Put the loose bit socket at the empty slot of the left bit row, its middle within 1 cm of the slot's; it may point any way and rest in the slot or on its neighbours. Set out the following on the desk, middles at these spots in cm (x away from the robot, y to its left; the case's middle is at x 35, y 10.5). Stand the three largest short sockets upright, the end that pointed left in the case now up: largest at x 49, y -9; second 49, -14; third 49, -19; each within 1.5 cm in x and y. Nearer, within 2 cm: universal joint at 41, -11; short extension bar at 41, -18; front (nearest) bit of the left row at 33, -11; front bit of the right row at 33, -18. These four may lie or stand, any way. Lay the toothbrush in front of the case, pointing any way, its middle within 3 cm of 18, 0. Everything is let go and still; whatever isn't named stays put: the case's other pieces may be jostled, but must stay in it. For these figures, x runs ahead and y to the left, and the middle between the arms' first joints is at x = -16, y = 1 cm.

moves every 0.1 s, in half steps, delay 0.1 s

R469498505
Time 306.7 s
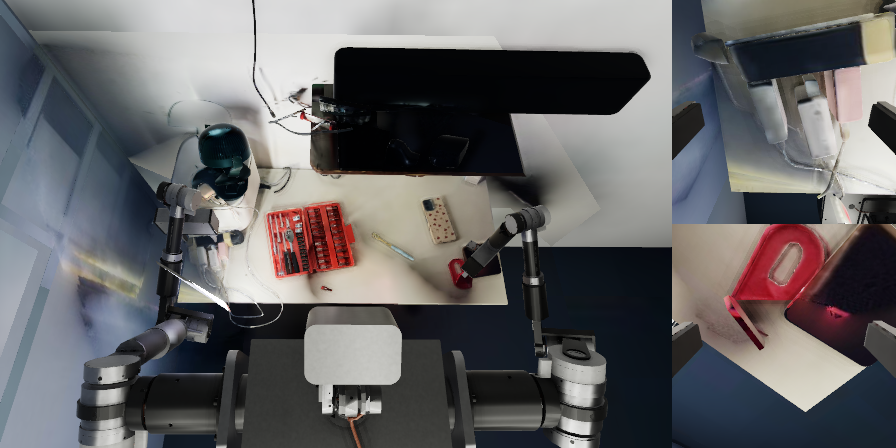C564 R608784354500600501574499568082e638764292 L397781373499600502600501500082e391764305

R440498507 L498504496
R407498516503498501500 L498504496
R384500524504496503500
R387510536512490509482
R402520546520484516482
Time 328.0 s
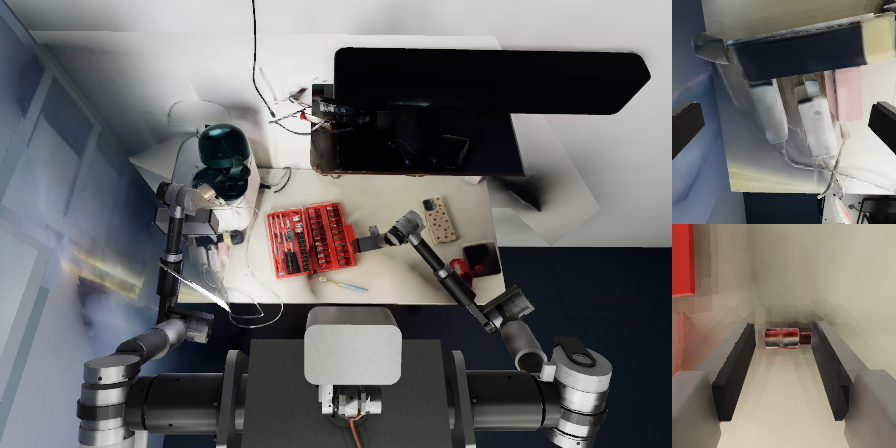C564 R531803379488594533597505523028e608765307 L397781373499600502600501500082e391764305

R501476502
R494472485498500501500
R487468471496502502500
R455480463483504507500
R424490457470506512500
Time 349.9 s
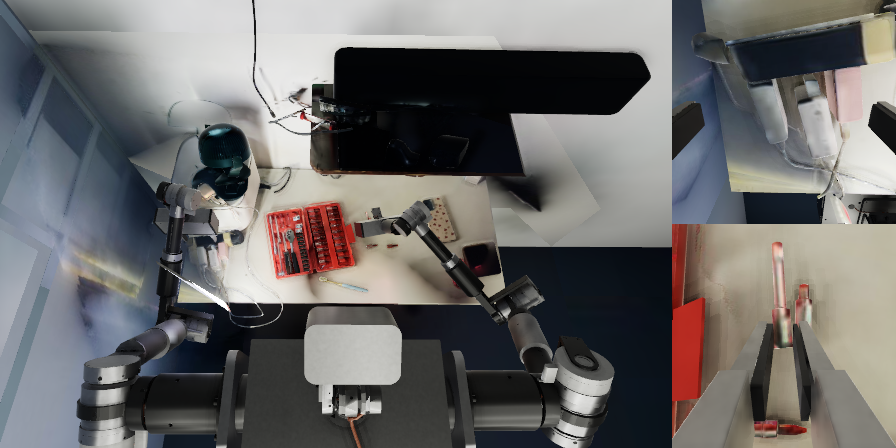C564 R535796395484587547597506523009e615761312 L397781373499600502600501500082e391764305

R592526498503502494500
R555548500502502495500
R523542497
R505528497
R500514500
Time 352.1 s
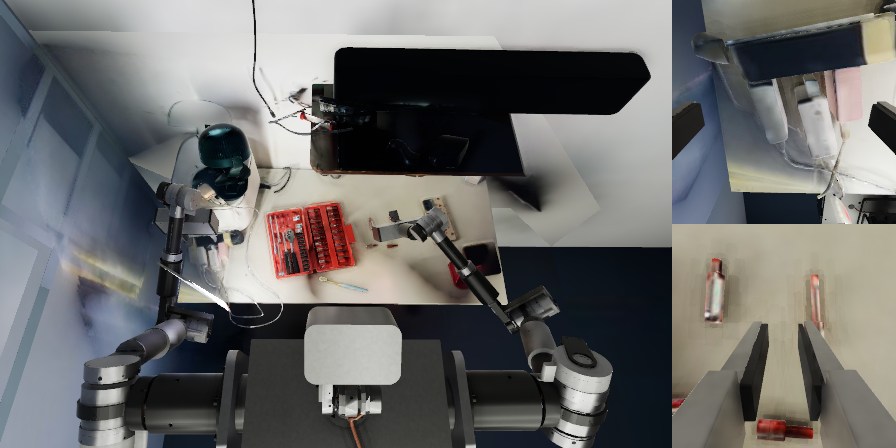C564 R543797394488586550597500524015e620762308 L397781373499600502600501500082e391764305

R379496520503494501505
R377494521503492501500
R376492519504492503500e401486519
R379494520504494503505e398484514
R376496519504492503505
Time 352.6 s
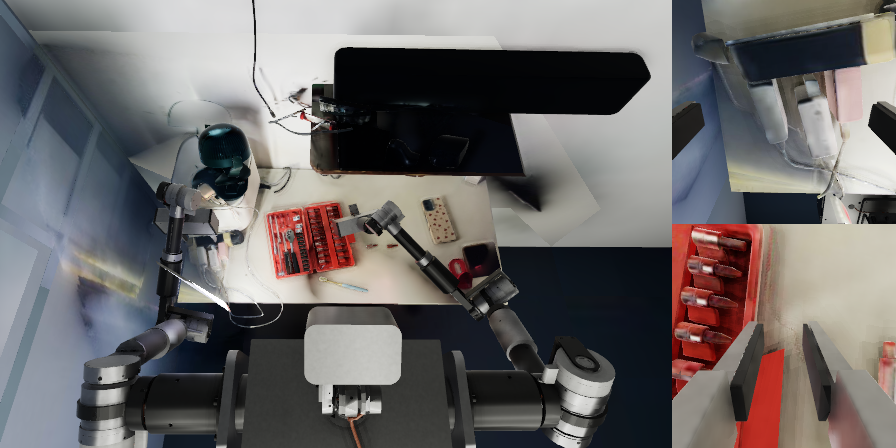C564 R511796400484584552596500529021e595758316 L397781373499600502600501500082e391764305

R376494519503492501500
R379494520503494501500
R383492520504494503505
R388496515503492501505
R418506504
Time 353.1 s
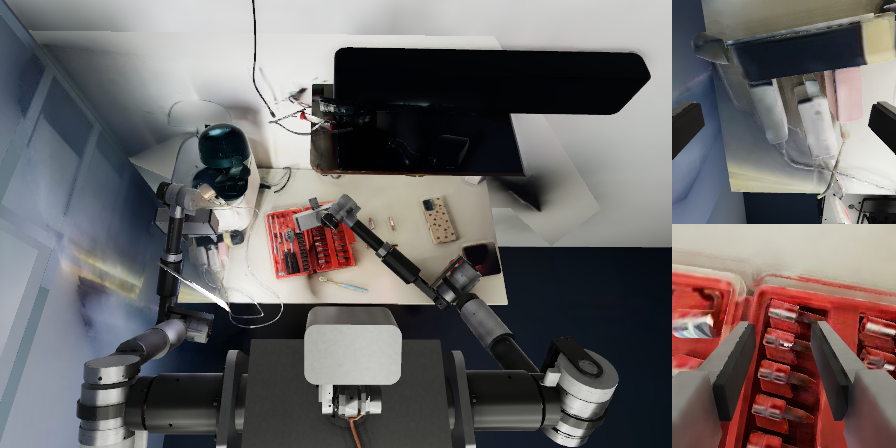C564 R479796406479582553593501536028e571749320 L397781373499600502600501500082e391764305

R448514492
R476510493
R494502497
hold
hold
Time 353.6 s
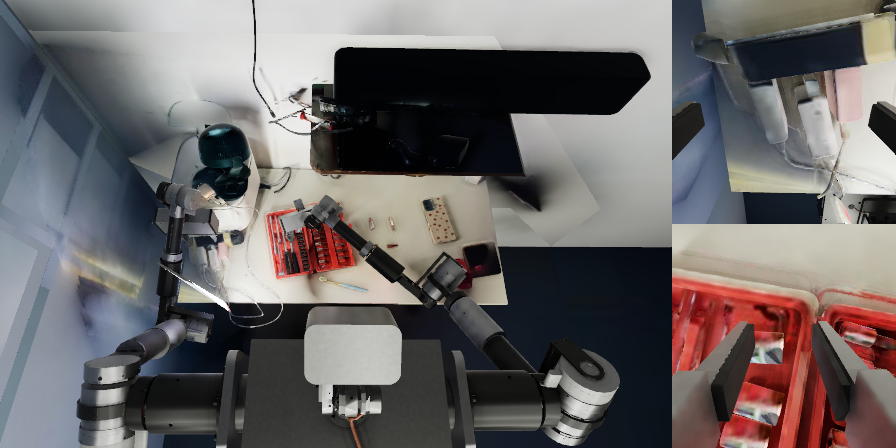C564 R470798406479582553593500537028e562745320 L397781373499600502600501500082e391764305

hold
R490500499
R479502495
R486500496
hold
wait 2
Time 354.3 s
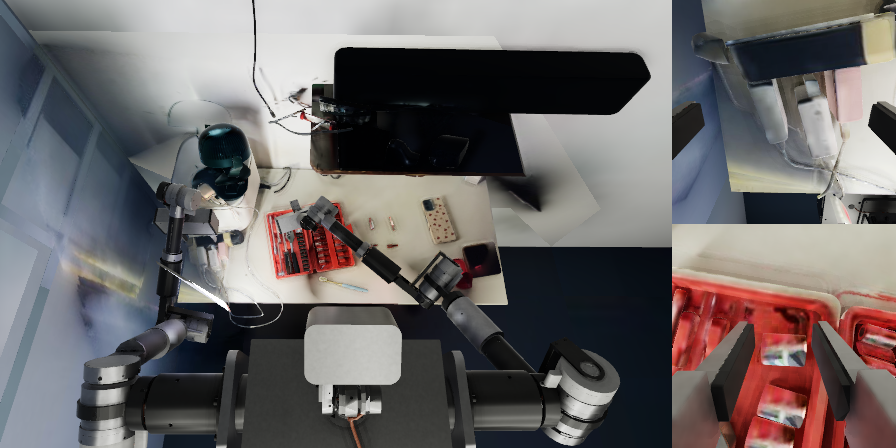C564 R467798405478582553593500537028e560744319 L397781373499600502600501500082e391764305

R503510501
R506522499
R505516497
R504506498
hold
hold
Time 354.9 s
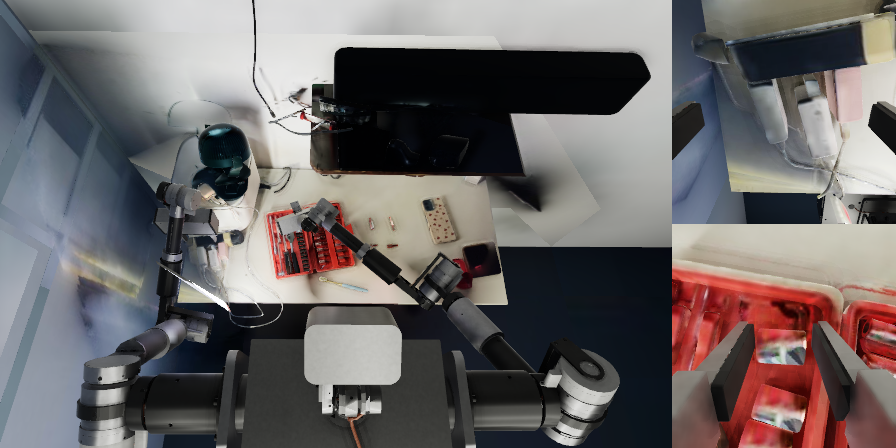C564 R468800405478582553593500537028e560745319 L397781373499600502600501500082e391764305

hold
R500500500501502502495
R500500500501502502495
R500500500500500500493
R500500500500500500495
R500500500500500500493
R500500500500500500495
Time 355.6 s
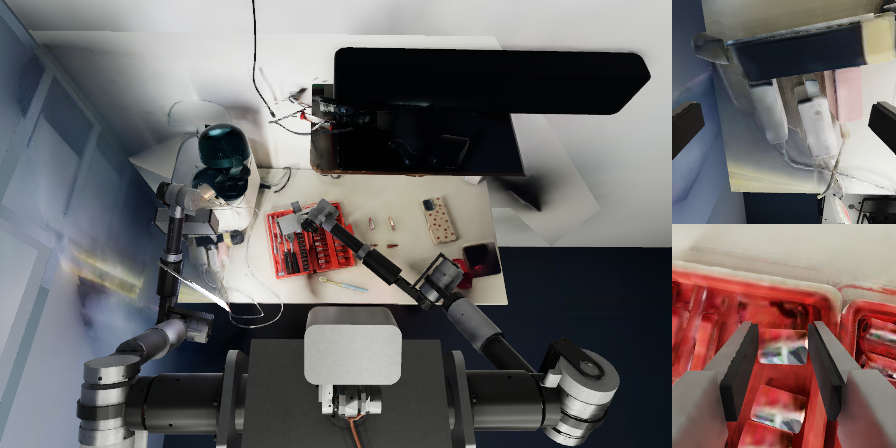C564 R468800405478582554593501537024e560745319 L397781373499600502600501500082e391764305

R500500500500500500495
R500500500500500500507
hold
hold
hold
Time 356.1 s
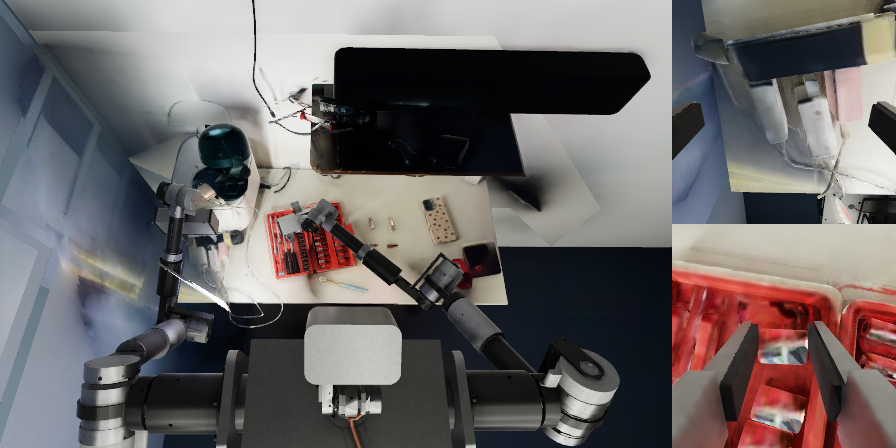C564 R468800405478582554593501537024e560745319 L397781373499600502600501500082e391764305

R500478500
R500454500
R516452496500506500500
R535460490500512500500
R573482467501526502500
R605502446501538502500
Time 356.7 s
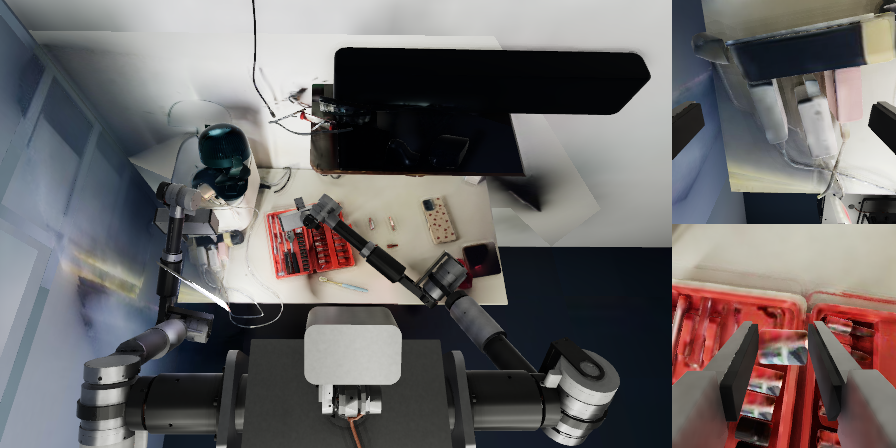C564 R474790402483582555596501529024e564746319 L397781373499600502600501500082e391764305

R612510437500540500500
R612512437500540500500
R612510437500540500500
R614510438500542500500e552536470
R612510437500542500500e549534469
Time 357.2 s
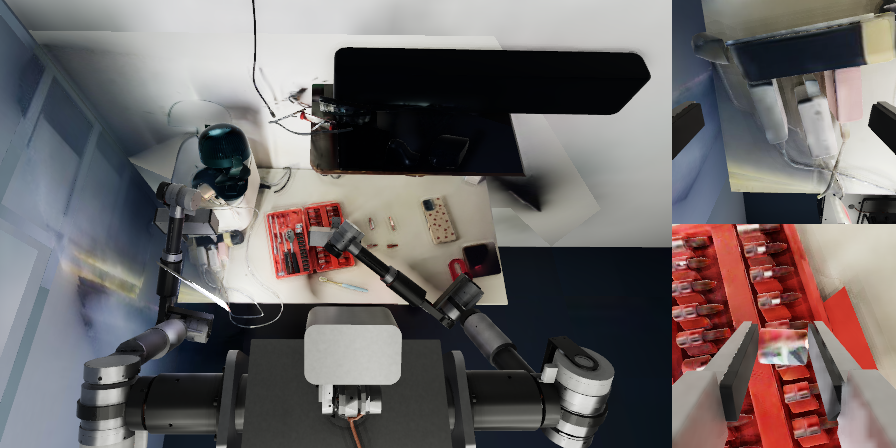C564 R502792388503582557600501493024e576759310 L397781373499600502600501500082e391764305

R613508439502542499500
R613510436500542500500
R613510436498540501500
R613510439500540500500
R613508439500540500500
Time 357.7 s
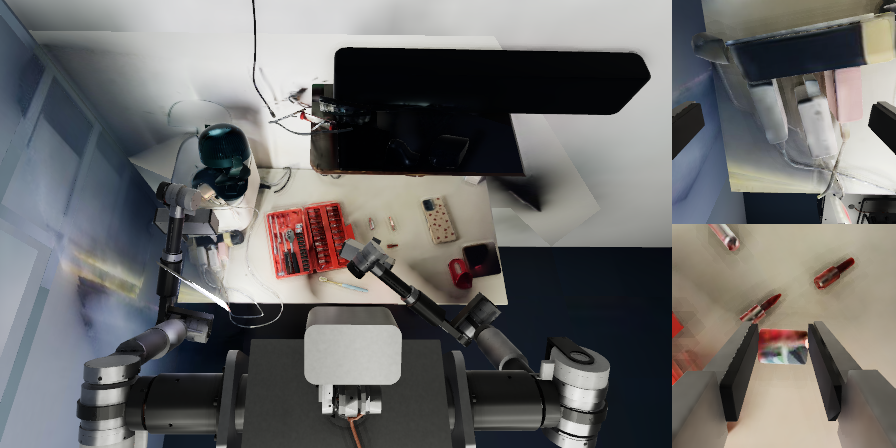C564 R537794369528582550587501450024e590769299 L397781373499600502600501500082e391764305

R580524454500528500500
R551540472500516500500
R524536485499508498500
R507526496
R502514499
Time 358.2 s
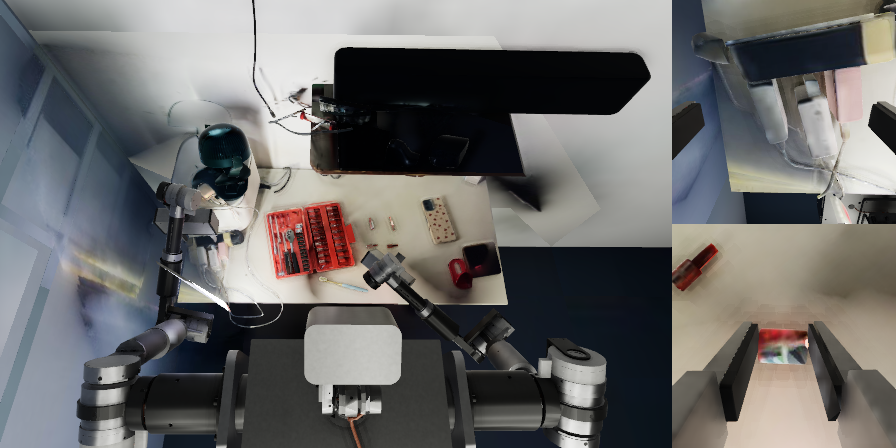C564 R553801360538582543575500434024e598773290 L397781373499600502600501500082e391764305

hold
hold
hold
R500500500500500500514
R500500500500500500508
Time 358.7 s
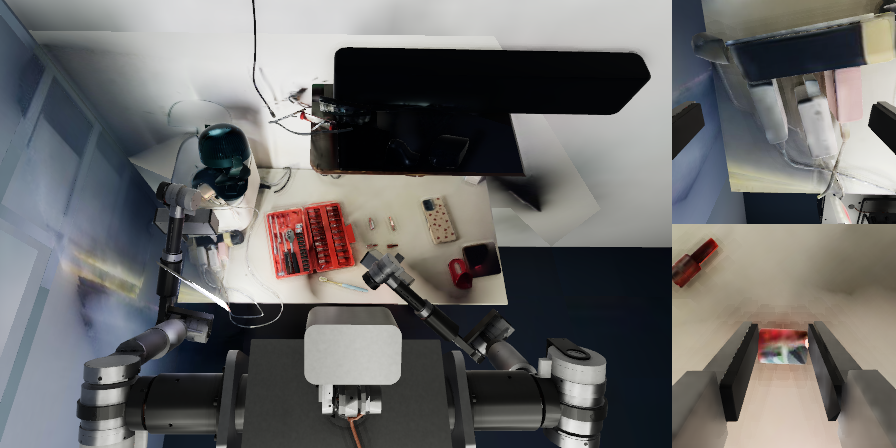C564 R553802360538582544575500434029e598773290 L397781373499600502600501500082e391764305

hold
hold
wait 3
R498484501491492500500
R497470499482484501500
R497478504470472500500
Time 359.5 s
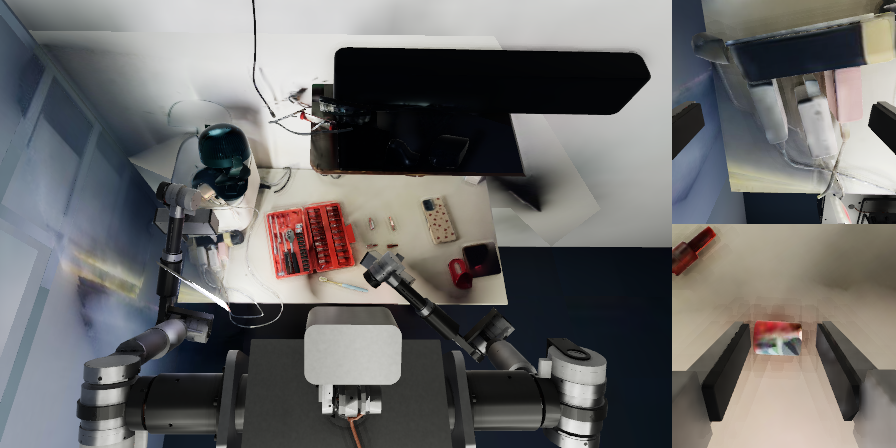C564 R552801359536584540578496438033e598772292 L397781373499600502600501500082e391764305

R499492503459462500500
R502496504459462500500
R500496504459462500500
R500496504459462500500
R500498504459462500500
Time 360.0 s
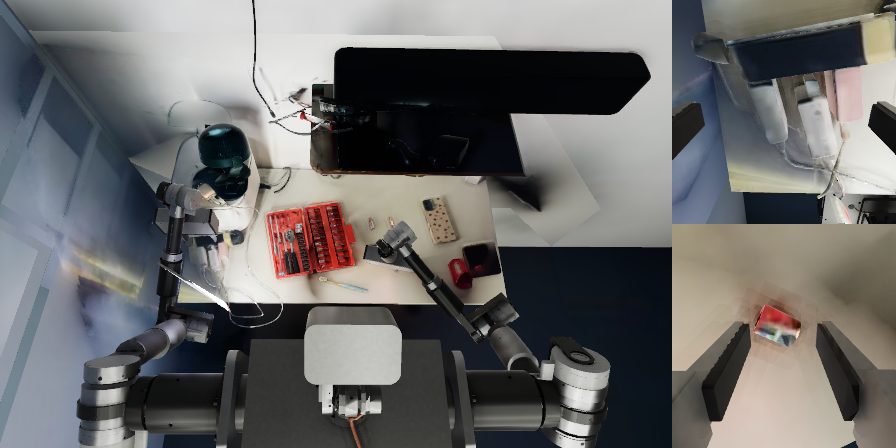C564 R551799359526595516595479476033e598767303 L397781373499600502600501500082e391764305

R499498503458462498500
R499498503458462498500
R497498504459462500500
R500498504458462498500
R499498503458462498500
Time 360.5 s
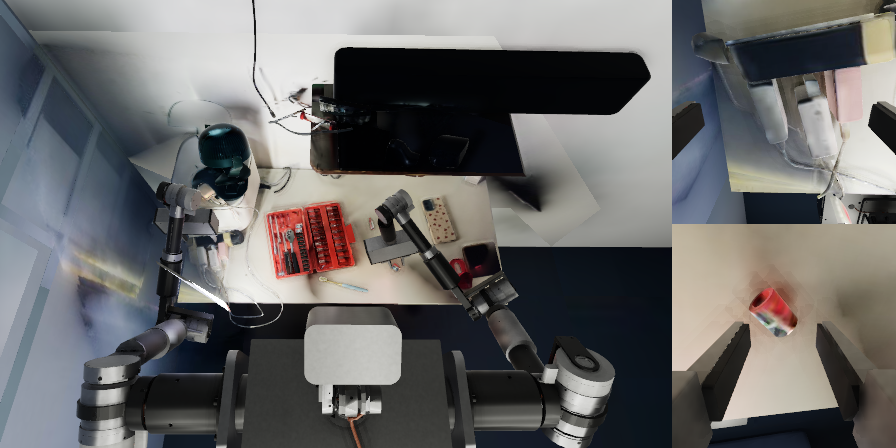C564 R552799359527595486595477523033e595758317 L397781373499600502600501500082e391764305

R499498503459462500500
R499498503459460500500
R499498503458460498500
R499502503464466497500
R498506501470472498500
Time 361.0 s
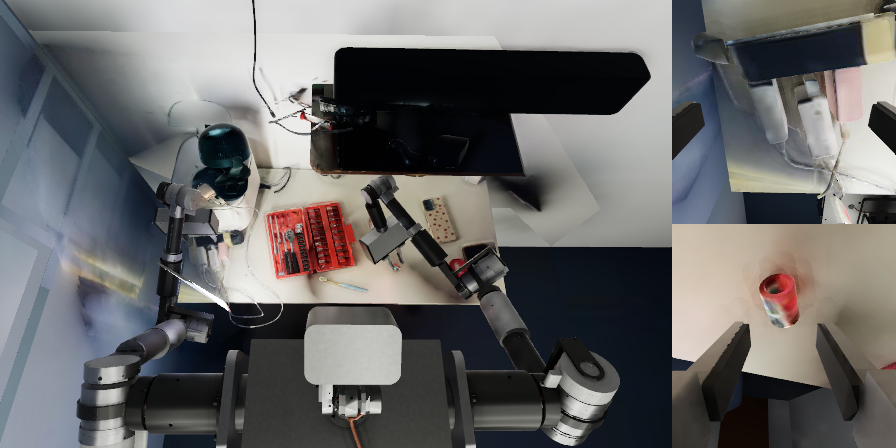C564 R552799359538584461577494563033e587747327 L397781373499600502600501500082e391764305

R498504501483484498500e469486505
Re486500496
hold
hold
hold
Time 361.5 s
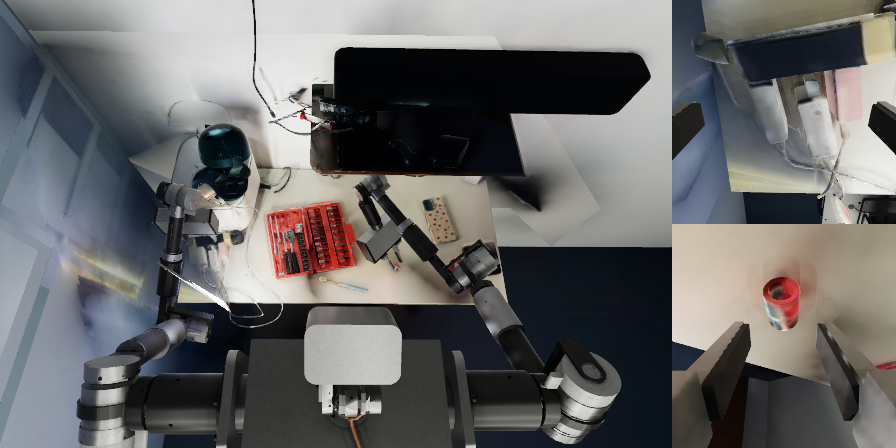C564 R552800360543579457570500571033e582744329 L397781373499600502600501500082e391764305

R502514499
R503528496
R501524497
R499518498
R500510500
hold
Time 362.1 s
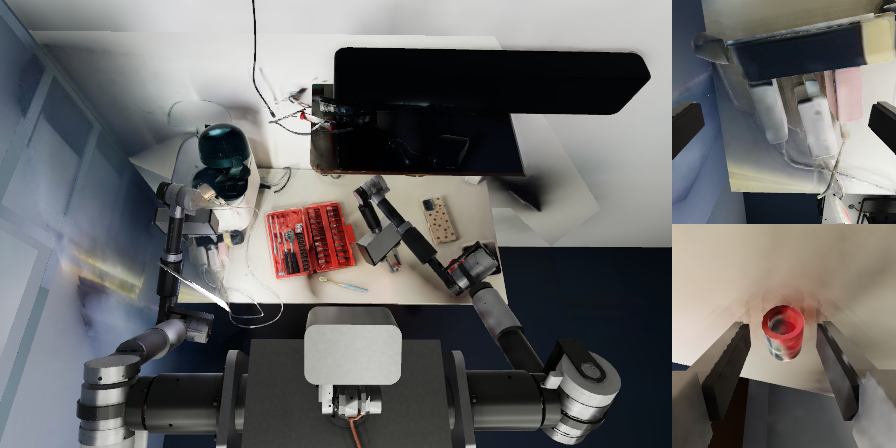C564 R552805359543579457570501571033e581745328 L397781373499600502600501500082e391764305

R500500500501498502495
R500500500501498502495
R500500500500500500493
R500500500500500500495
R500500500500500500493
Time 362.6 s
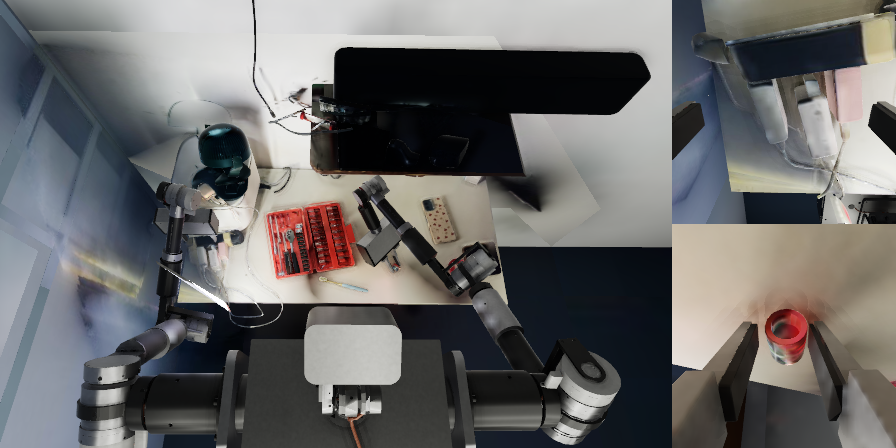C564 R552805359543579457570501572024e581745328 L397781373499600502600501500082e391764305

R500500500500500500495
R500500500500500500493
R500500500500500500495
R500500500500500500493
R500500500500500500495
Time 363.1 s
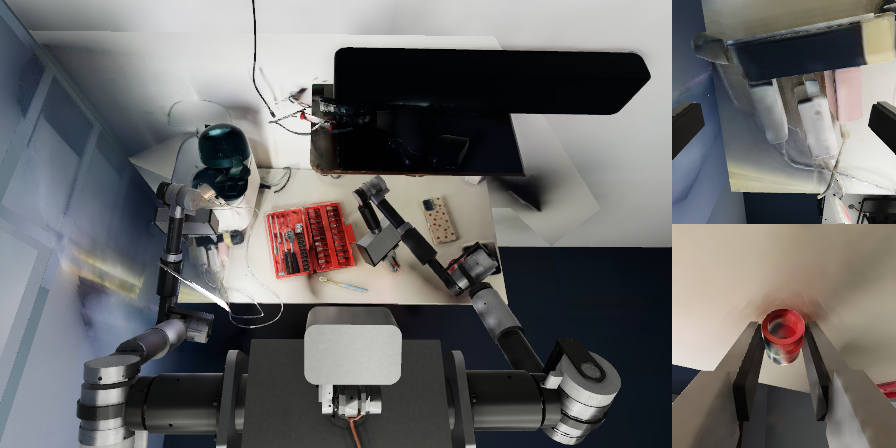C564 R552805359543579457570501572018e581745328 L397781373499600502600501500082e391764305

R500500500500500500495
R500498500500500500507
hold
hold
hold
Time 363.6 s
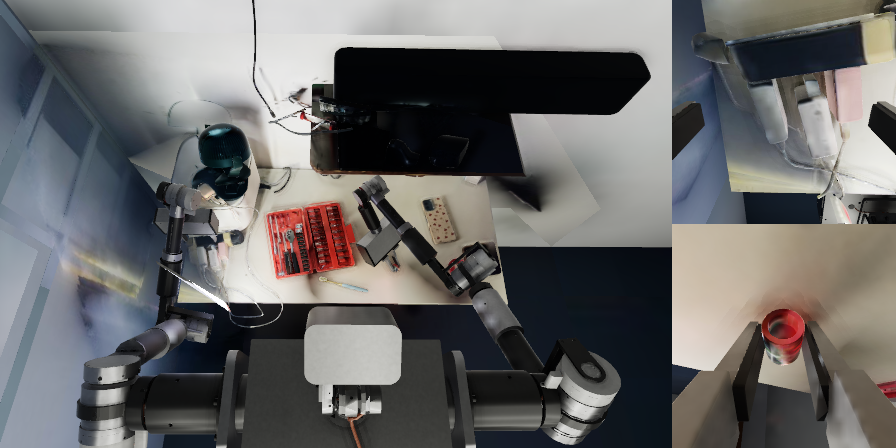C564 R552805359543579457570501572018e582745328 L397781373499600502600501500082e391764305

R500484500
R500468500
R497476506524498510500
R492488515546498523500
R493492517550498525500
R495492521550498525500
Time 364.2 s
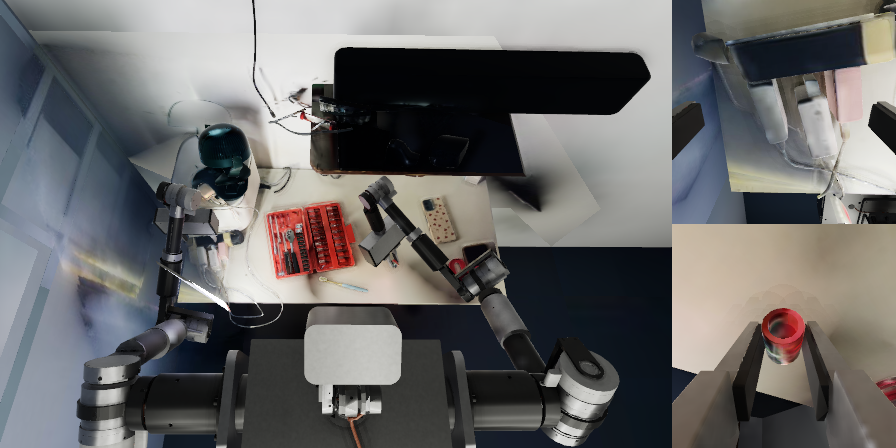C564 R550800361534591477569492572018e591751324 L397781373499600502600501500082e391764305

R487492534549498528500
R484494547547500529500e550536455
R477496567546502530500e542532457
R472500579543502534500
R473500581541504534500
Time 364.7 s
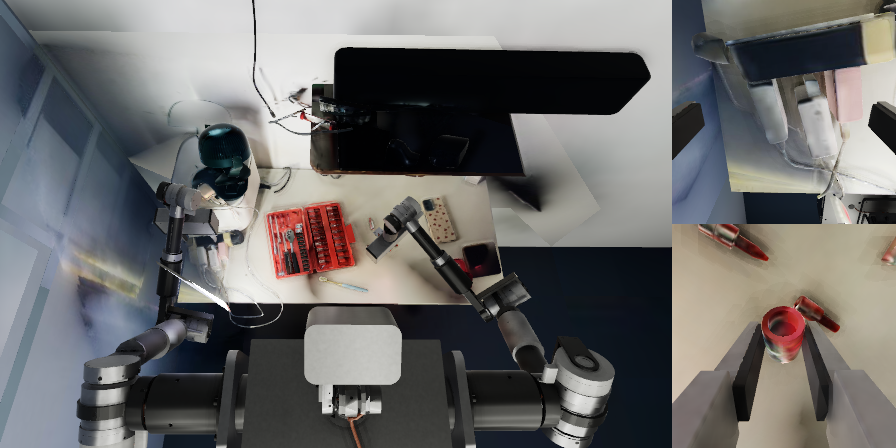C564 R544798376506597523573480565018e606761313 L397781373499600502600501500082e391764305

R475498580543504534500
R474498578543502534500
R474500578541502534500
R474502578541504534500
R474502578540504533500
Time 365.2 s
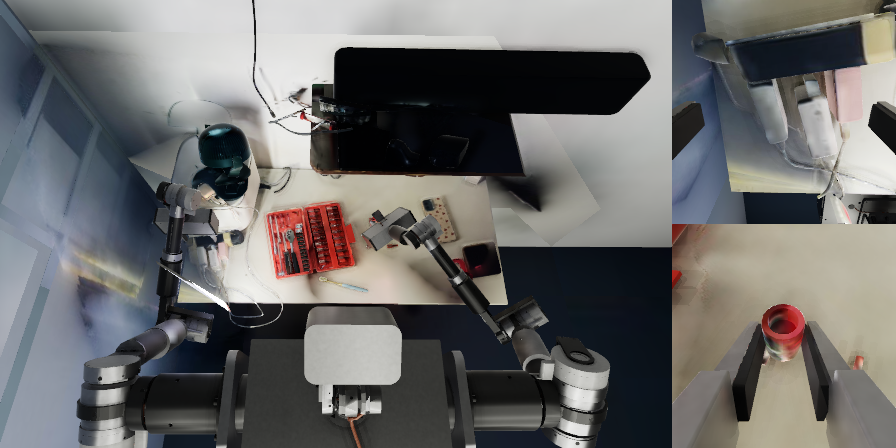C564 R534795400476575562582482554018e616767300 L397781373499600502600501500082e391764305

R474504578540504533500
R473504581539504534500
R483532548497504520500
R492554518461502508500
R496530514475500504500
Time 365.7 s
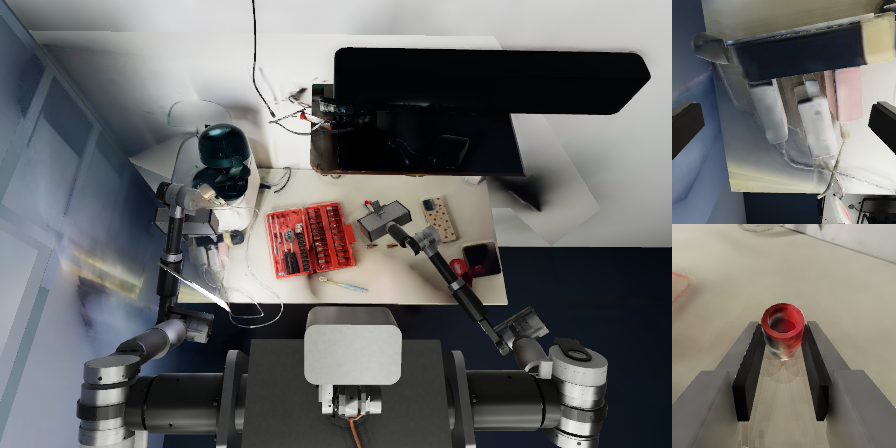C564 R529801418463555575588495547018e617770295 L397781373499600502600501500082e391764305

R499516507489500501500
R498510501
hold
hold
hold
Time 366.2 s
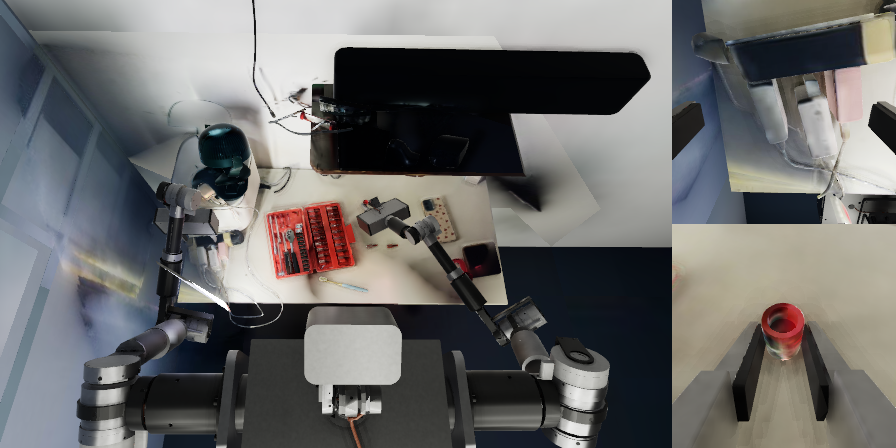C564 R528804419462561570588501547018e615768300 L397781373499600502600501500082e391764305

R500500500500500500514
R500500500500500500514
hold
hold
hold
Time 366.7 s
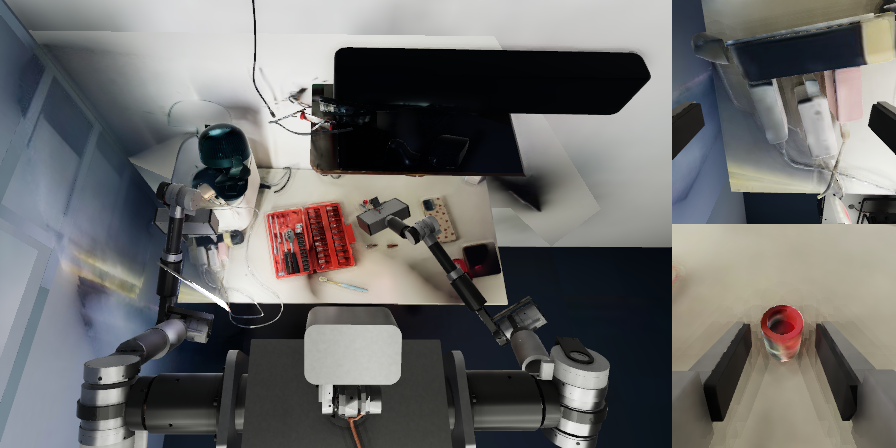C564 R528804419462561570588501547032e616768300 L397781373499600502600501500082e391764305

hold
R499488498
R499476498
R509466484
R519460467
R499462460500504500500
R473468458497506499500
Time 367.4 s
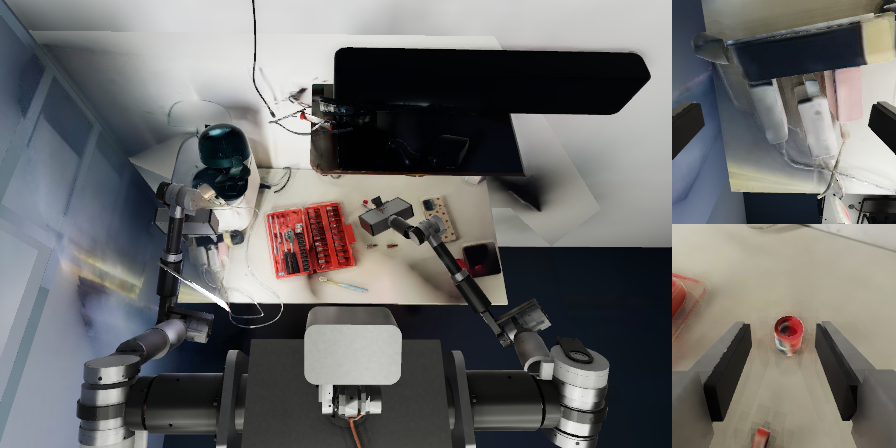C564 R530796415463561570588500547032e616768299 L397781373499600502600501500082e391764305

R425482470496510502500
R389496480496516502500
R373498475494514501500
R373498475494514501500
R372498478496514502495
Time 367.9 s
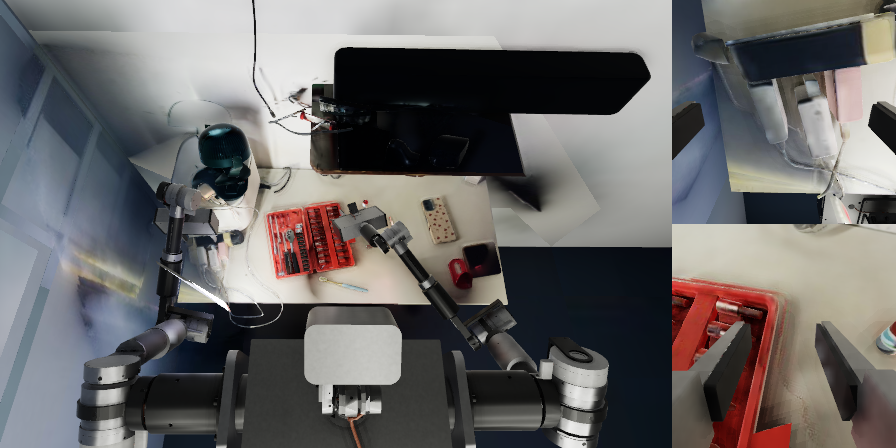C564 R507794407472565571594502535032e593769298 L397781373499600502600501500082e391764305

R372498478496514502495
R379498479494514501500
R384498479494514501500
R416508479496508500500
R444514480e473478517
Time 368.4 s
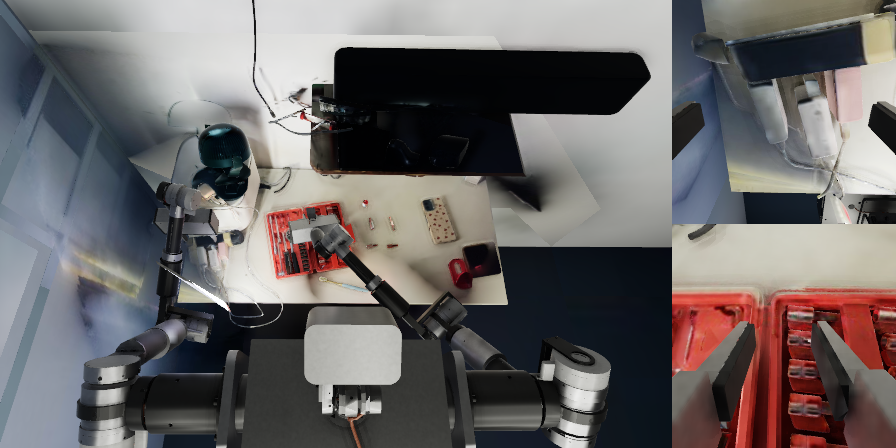C564 R477794402482568571598504521028e564761299 L397781373499600502600501500082e391764305

R476510490e498490517
hold
hold
hold
R496506497500502500500
R490512494
